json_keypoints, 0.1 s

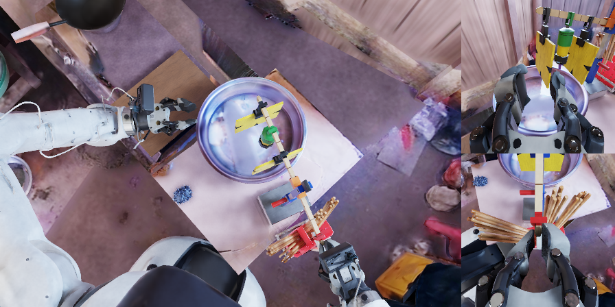R 337 -199 266, 47 67 -58, 82 -57 0, 9. L 459 247 262, 59 -80 9, -80 -59 0, 29. Camera 236 -1 1176, 19 12 -97, 51 -86 0
{"right": {"points": [281.2, -279.5, 335.3, 325.3, -191.0, 265.9, 349.1, -207.5, 266.0]}, "left": {"points": [388.2, 343.6, 250.9, 439.4, 232.8, 261.7, 479.0, 262.1, 261.6]}}

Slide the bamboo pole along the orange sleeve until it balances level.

{"right": {"points": [281.2, -279.7, 335.1, 329.0, -193.5, 265.9, 345.5, -204.9, 266.0]}, "left": {"points": [388.3, 343.6, 251.0, 439.1, 232.6, 261.9, 479.5, 262.4, 261.8]}}
